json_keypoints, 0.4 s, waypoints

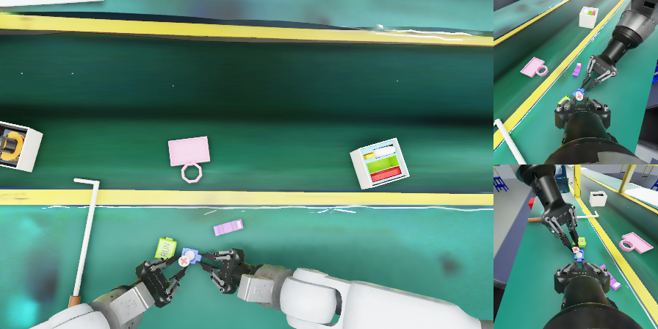R 328 63 11, 16 67 -73, 97 -24 0, 13. L 322 105 36, 27 -42 -87, -83 -55 0, 23. Camera 430 12 868, 13 -6 -99, 0 -100 6
{"right": {"points": [308.6, -16.8, 98.2, 312.1, 67.0, 10.8, 344.3, 59.1, 10.9]}, "left": {"points": [289.6, 154.7, 140.2, 304.3, 92.7, 36.3, 340.2, 116.6, 36.0]}}

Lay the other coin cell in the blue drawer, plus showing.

{"right": {"points": [308.5, -16.6, 98.3, 318.4, 65.5, 10.9, 337.8, 60.8, 10.9]}, "left": {"points": [297.6, 145.1, 137.2, 322.5, 89.9, 33.1, 339.2, 101.0, 33.1]}}
